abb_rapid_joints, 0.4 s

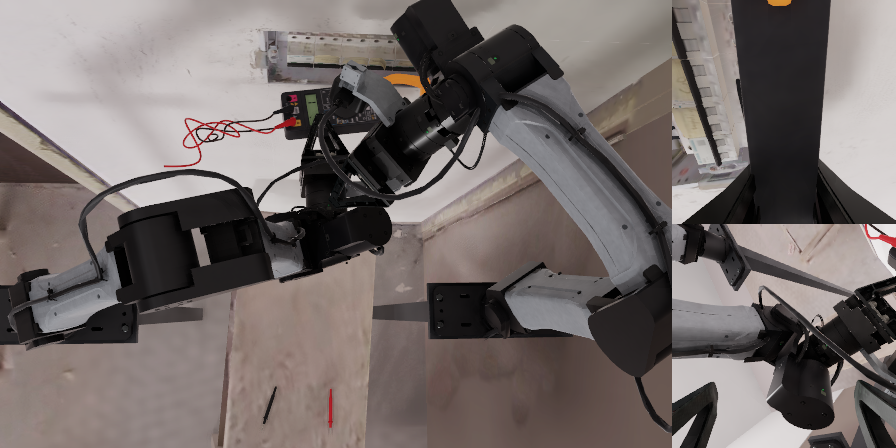R joints 32 83 72 -75 -41 -15, 155 -80 196, -32 58 -75, 64 -45 -62, 94. L joints -76 133 57 42 -76 59, 261 -50 29, 99 5 -13, -13 2 -99, 33. Camera -2 3 918, 14 -8 -99, -1 -100 8
T_ROB_R: MoveAbsJ [32.2,83.5,72.0,-75.2,-41.1,-15.0], vmax, fine, tool0;
T_ROB_R: g_MoveTo 94.3;
T_ROB_L: MoveAbsJ [-75.6,133.2,57.2,42.4,-76.2,58.6], vmax, fine, tool0;
T_ROB_L: g_MoveTo 33.1;

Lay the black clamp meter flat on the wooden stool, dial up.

T_ROB_R: g_MoveTo 95.6;
T_ROB_L: MoveAbsJ [-78.7,129.5,55.8,35.3,-78.6,51.5], vmax, fine, tool0;
T_ROB_L: g_MoveTo 0.0;
